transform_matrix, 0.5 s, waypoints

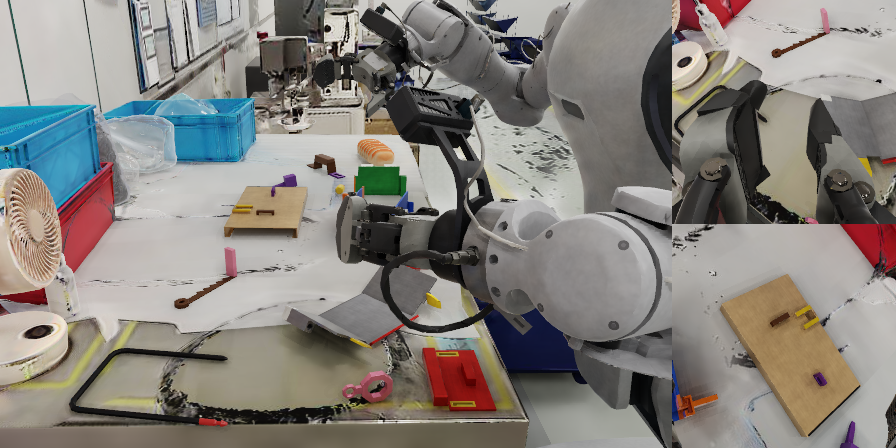R 426 -220 225, 73 54 -42, 68 -60 41, 121. L 417 284 191, 62 -76 -18, -78 -58 -23, 20. Camera 447 791 400, -2 -93 -38, -100 2 0
right matrix: 0.030 0.684 0.729 0.426 0.584 -0.604 0.542 -0.220 0.811 0.410 -0.417 0.225; gripper: 0.121
left matrix: -0.073 -0.781 0.620 0.417 -0.281 -0.580 -0.765 0.284 0.957 -0.230 -0.177 0.191; gripper: 0.020

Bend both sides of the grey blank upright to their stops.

right matrix: -0.229 0.748 0.622 0.411 0.640 -0.366 0.675 -0.159 0.733 0.553 -0.396 0.191; gripper: 0.053
left matrix: -0.107 -0.894 0.434 0.436 -0.426 -0.353 -0.833 0.224 0.898 -0.274 -0.343 0.197; gripper: 0.019
